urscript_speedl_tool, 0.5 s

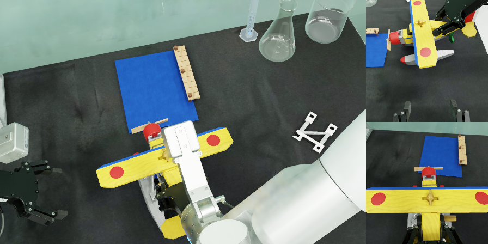R -14 710 323, -28 64 71, 93 0 36, 30. L -213 707 298, 70 69 18, 25 0 -97, 70. Camera 821, 0 85 53, 100 0 0

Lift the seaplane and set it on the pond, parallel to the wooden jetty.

speedl(in_tool([0.082, 0.011, 0.015, -0.03, 0.01, 0.01]), a=5) # right
rq_move(255) # right
speedl(in_tool([0.000, 0.000, 0.000, 0.00, 0.00, 0.00]), a=5) # left
rq_move(1) # left
